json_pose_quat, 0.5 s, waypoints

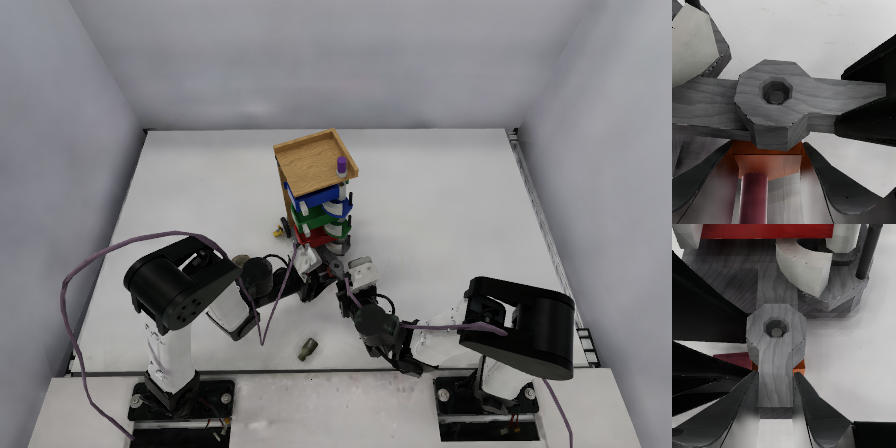R 233 -21 73, 91 37 -18, 37 -93 0, 16. L 262 10 39, 45 -88 -17, -89 -46 3, 31. Camera -109 9 852, 53 -2 -85, -2 -100 1
{"right": {"position": [0.233, -0.021, 0.073], "rotation": [0.121, -0.754, -0.147, -0.628], "gripper": 0.016}, "left": {"position": [0.262, 0.010, 0.039], "rotation": [0.342, 0.659, -0.390, 0.545], "gripper": 0.031}}

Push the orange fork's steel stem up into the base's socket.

{"right": {"position": [0.231, -0.022, 0.069], "rotation": [0.114, -0.752, -0.152, -0.631], "gripper": 0.000}, "left": {"position": [0.261, 0.012, 0.037], "rotation": [0.336, 0.653, -0.387, 0.558], "gripper": 0.000}}
